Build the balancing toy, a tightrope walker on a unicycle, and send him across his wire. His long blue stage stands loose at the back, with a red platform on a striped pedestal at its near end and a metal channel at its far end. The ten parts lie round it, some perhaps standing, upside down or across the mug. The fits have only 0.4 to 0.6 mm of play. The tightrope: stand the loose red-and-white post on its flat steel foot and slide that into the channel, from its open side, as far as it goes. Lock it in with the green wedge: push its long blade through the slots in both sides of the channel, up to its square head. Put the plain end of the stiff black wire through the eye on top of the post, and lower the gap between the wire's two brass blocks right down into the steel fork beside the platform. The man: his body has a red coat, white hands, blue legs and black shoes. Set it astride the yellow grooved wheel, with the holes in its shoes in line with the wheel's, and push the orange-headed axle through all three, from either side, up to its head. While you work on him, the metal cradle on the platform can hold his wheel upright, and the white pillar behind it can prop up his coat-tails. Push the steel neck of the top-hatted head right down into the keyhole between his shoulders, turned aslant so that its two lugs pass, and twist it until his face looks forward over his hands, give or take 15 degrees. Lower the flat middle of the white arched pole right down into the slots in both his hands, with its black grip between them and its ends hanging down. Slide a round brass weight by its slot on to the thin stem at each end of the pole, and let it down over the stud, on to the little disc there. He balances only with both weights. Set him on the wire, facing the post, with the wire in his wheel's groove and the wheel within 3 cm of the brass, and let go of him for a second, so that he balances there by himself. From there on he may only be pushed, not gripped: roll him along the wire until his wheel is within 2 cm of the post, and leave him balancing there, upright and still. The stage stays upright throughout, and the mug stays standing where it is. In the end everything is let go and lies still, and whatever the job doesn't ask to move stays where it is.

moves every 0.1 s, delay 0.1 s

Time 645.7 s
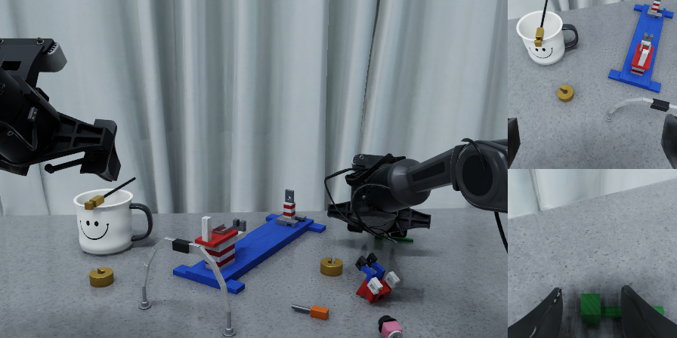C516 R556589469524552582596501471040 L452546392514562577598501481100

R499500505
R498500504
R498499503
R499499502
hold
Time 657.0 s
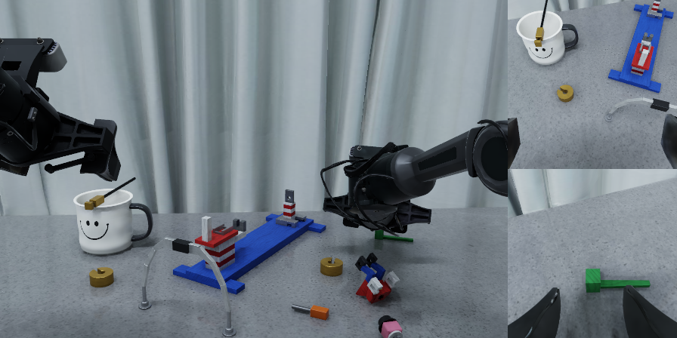C516 R553583460523552582596502472043 L452546392514562577598501481100

hold
R503504508500500500496
R504508515
R503509518
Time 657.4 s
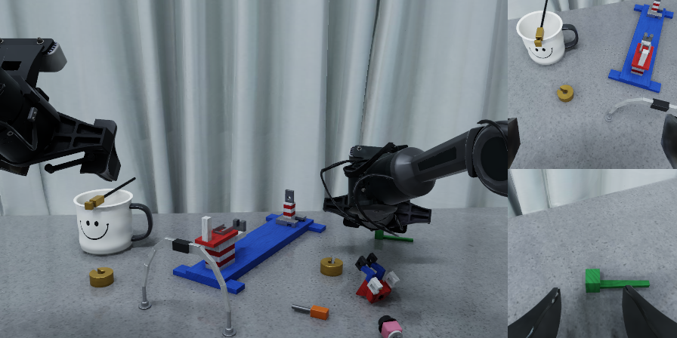C516 R553583461524552582596502471041 L452546392514562577598501481100

R505511519
R505510517
R503508515
R502506512
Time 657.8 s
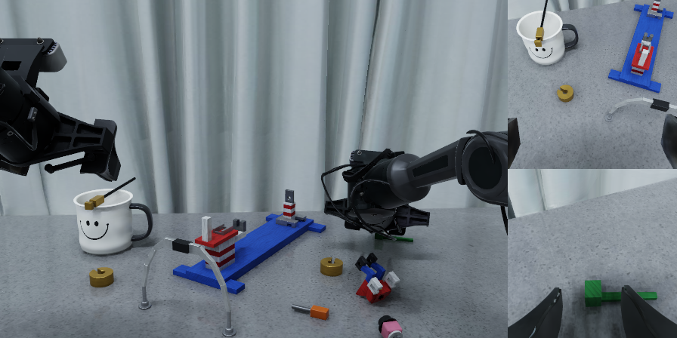C516 R554586465525552582595501470040 L452546392514562577598501481100

R502505511
R502505511
R502505511
R502504511
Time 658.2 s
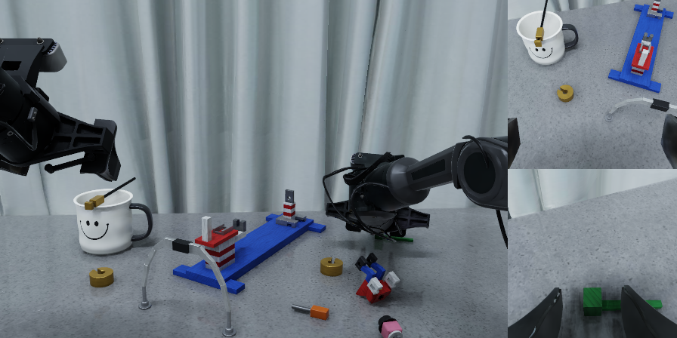C516 R555588468525552582596501470040 L452546392514562577598501481100

R501503508
R500501506
R499500505
R499500505
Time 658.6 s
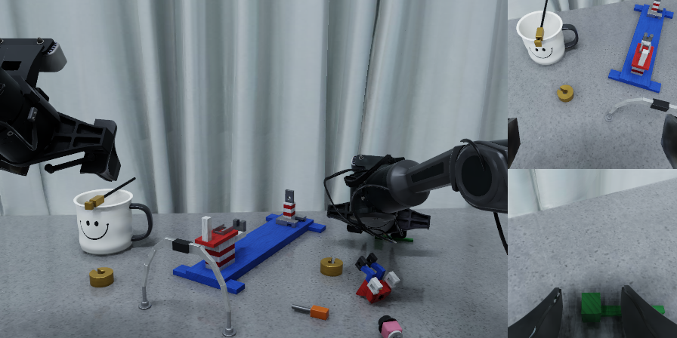C516 R556589469525552582596501471040 L452546392514562577598501481100

R499500505
R499500505
R499500503
hold
hold
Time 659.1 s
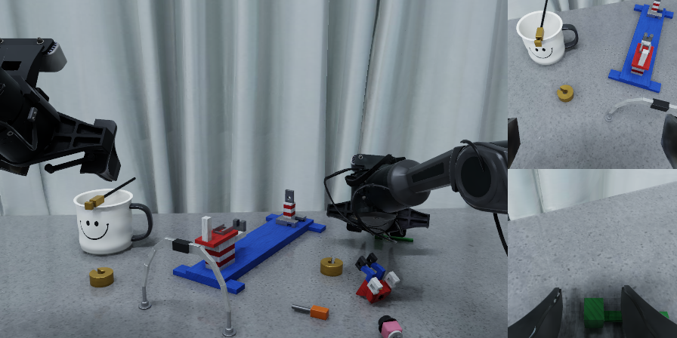C516 R556589470524551582596501472040 L452546392514562577598501481100

hold
hold
hold
R500500500500500500466
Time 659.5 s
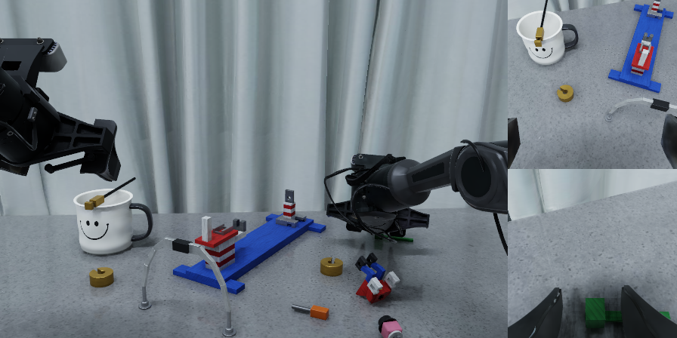C516 R556589470523552582596502472040 L452546392514562577598501481100

R500500500500500500466
R500500500500500500481
hold
hold
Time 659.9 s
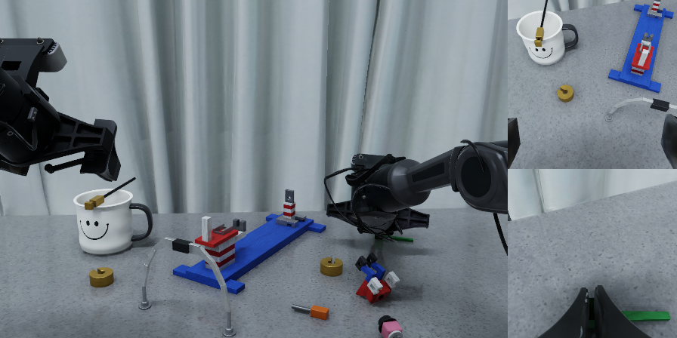C516 R556589470523552582596502472003 L452546392514562577598501481100

hold
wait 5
R500500500500500500535
R500500500500500500535
R500500500500500500521
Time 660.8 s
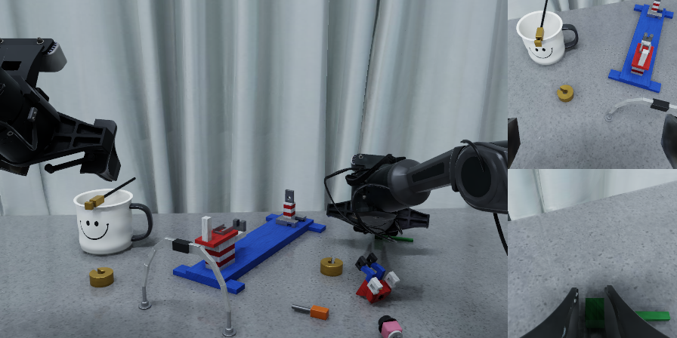C516 R556589470523552582596502472025 L452546392514562577598501481100

hold
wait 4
R500503500
R500506500
R500507500
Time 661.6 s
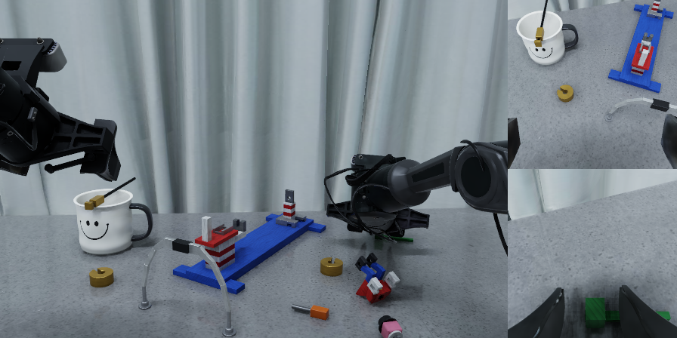C516 R555589470523552582596502472037 L452546392514562577598501481100

R500505500
R501503499
R501502499
R501502499
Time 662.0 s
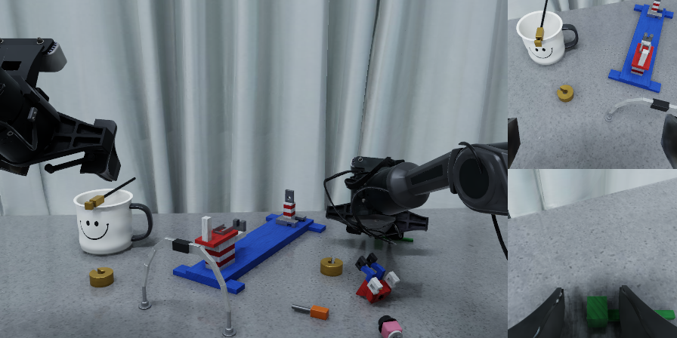C516 R555590471523552582596502472037 L452546392514562577598501481100

R501502499
R501502499
R501502499
hold
hold
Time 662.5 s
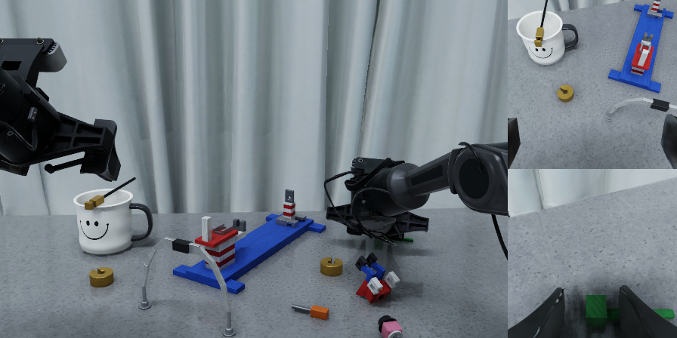C516 R555590470523552582596502472037 L452546392514562577598501481100

hold
hold
R500500500500500500469
R500500500500500500469
R500500500500500500483
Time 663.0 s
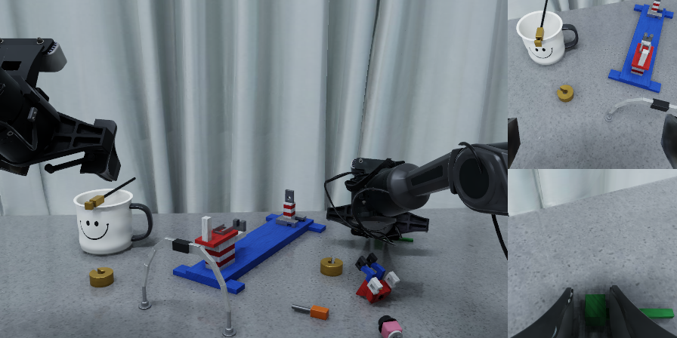C516 R556591470523552582596502472019 L452546392514562577598501481100

R500500500500500500494
R500501500500500500494
R500501500500500500494
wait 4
R500489497498500500490
R500478495496499499490
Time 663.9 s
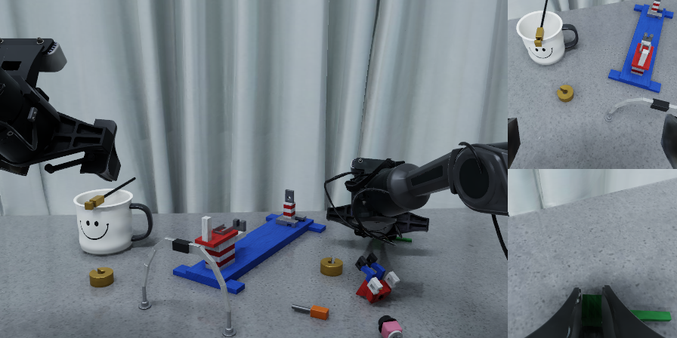C516 R556591470523552582596501472013 L452546392514562577598501481100

R498471488492496498490
R497466483490494498490
R491472479487489499490
R485481477485485499490
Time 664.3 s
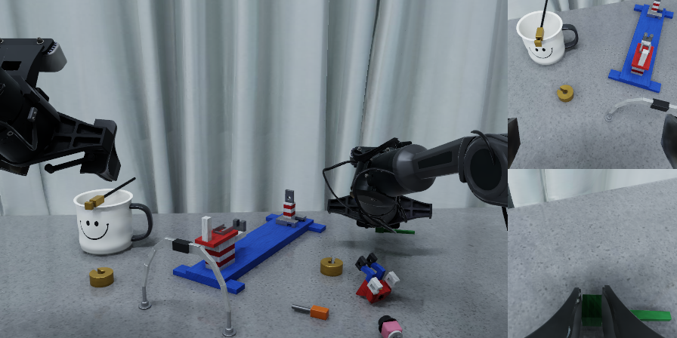C516 R555585466521560577597496477013 L452546392514562577598501481100

R477489478485481500490
R471491481487478502490
R465489484491476504490
R462487487494475505490
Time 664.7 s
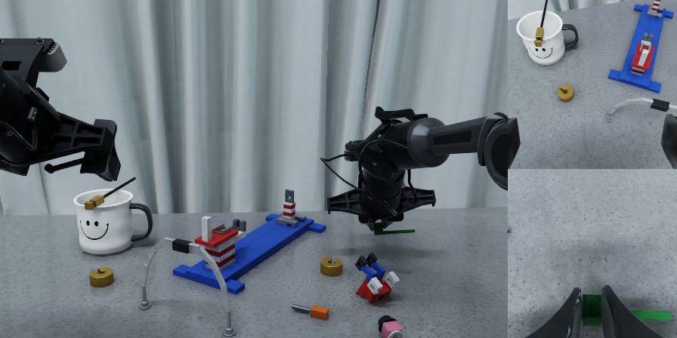C516 R551584458510575566599491496013 L452546392514562577598501481100

R459484490497474507490
R457482491499474508490
R456479494502474509490
R455476496504474510490
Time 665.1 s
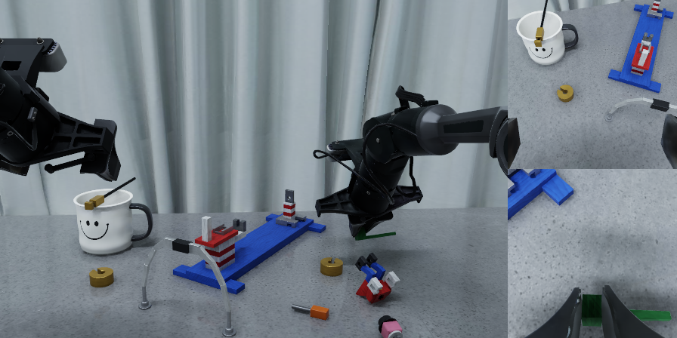C516 R542583452490582556597495524013 L452546392514562577598501481100

R454472498507474511490
R454470499509475512490
R455467500511476513490
R455465501512477514490
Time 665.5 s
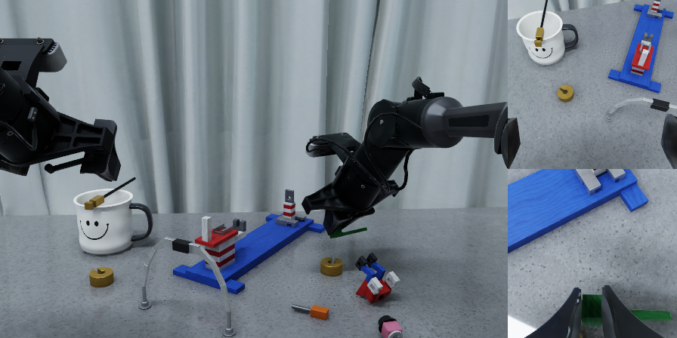C516 R531580448469581549586501551013 L452546392514562577598501481100

R456462503514478515490
R457460504515479515490
R459459506517481516490
R461459508518483517490
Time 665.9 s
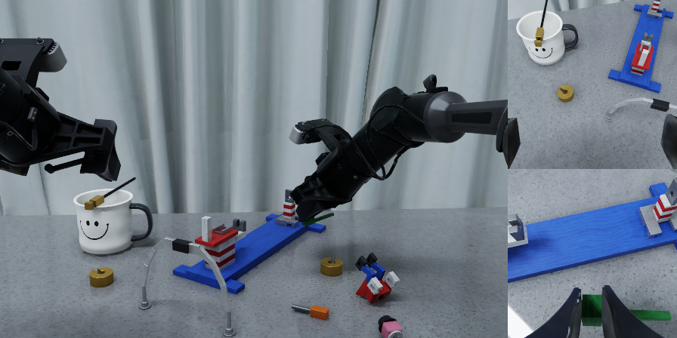C516 R519573447449573545568503573013 L452546392514562577598501481100

R464462512518485517490
R468463516518487517490
R476479527514492516490
R484495536509497514490
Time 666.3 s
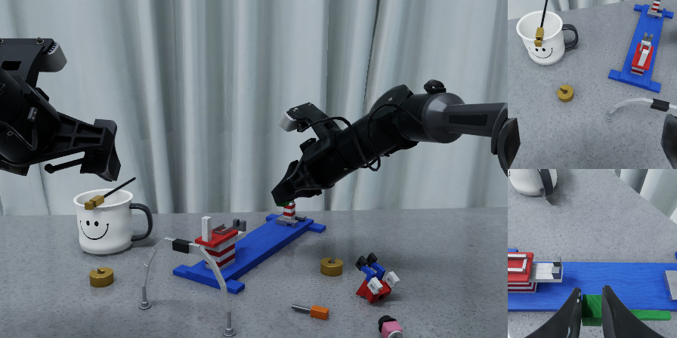C516 R510566449432560543551496586013 L452546392514562577598501481100

R489501533505500512490
R493509529501503510490
R494510524500504510490
R494507522499505510490
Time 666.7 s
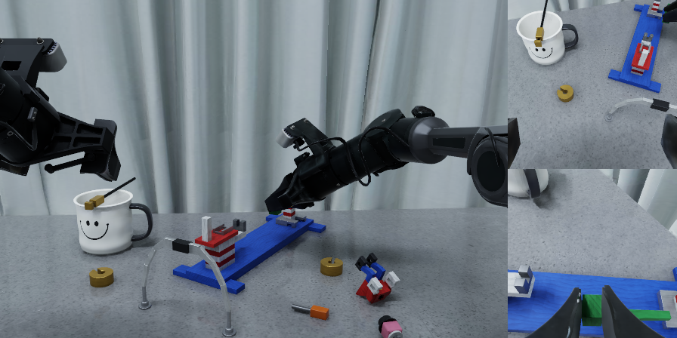C516 R508575457429557542547494588013 L452546392514562577598501481100

R494496517500505510490
R494491514502505510490
R494489511503505511490
R494491510503505511490
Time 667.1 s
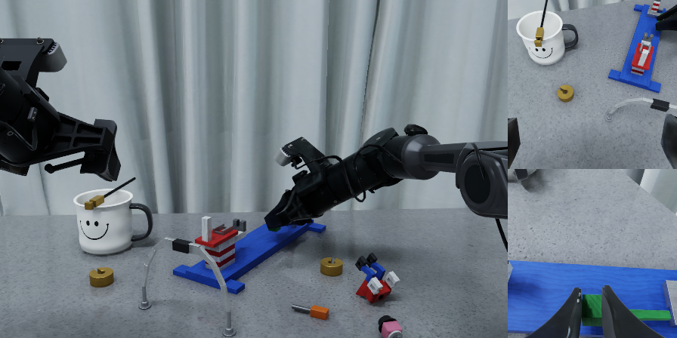C516 R508582460430558541548495588013 L452546392514562577598501481100

R494494509502505510490
R495495508501505510490
R495493507501504510490
R495492507500504510490
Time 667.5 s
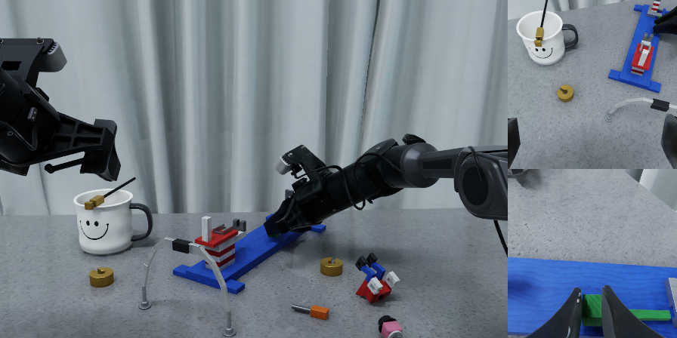C516 R508585460429557542548495588013 L452546392514562577598501481100

R495491507500505509490
R495492506500505509490
R495491506500505509490
R495491506500504509490
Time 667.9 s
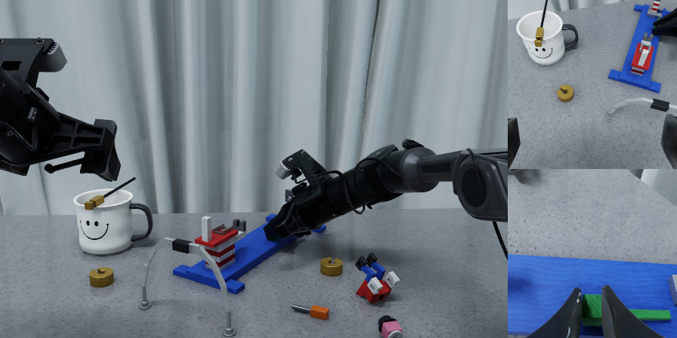C516 R508586461429556542548495588013 L452546392514562577598501481100

R495491505499504508490
R495491505499504508490
R495491505499504509490
R495490505499504509490
